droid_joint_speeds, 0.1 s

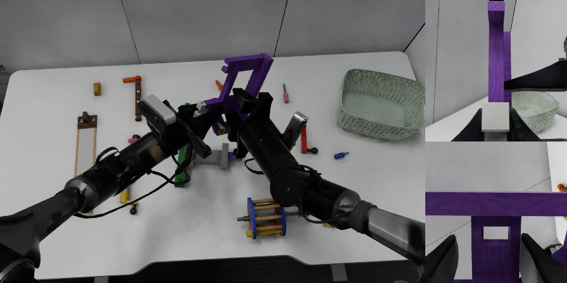R joints 46 92 -52 55 -29 71, 378 -36 267, 89 37 -26, -38 32 -86, 44. L joints -25 94 -47 37 -50 -32, 361 7 284, 58 -82 1, -81 -57 15, 12. Camera 14 11 861, 43 0 -90, -4 -100 -2

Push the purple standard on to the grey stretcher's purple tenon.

[0.14, -0.28, 0.23, 0.27, -0.07, -0.21, 0.55, -0.02, 0.00, 0.00, -0.03, 0.00, 0.02, 1.00]
